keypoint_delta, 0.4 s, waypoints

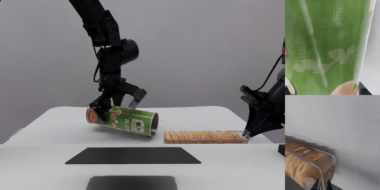R 253 217 513, -58 81 3, 81 58 -1, 6. L -93 214 649, -4 97 26, -38 22 -90, 69. Camera 267, 0 23 97, 100 0 0

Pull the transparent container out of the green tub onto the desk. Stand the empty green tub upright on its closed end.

R498506500504502495493495496 L500500500504497509496502490
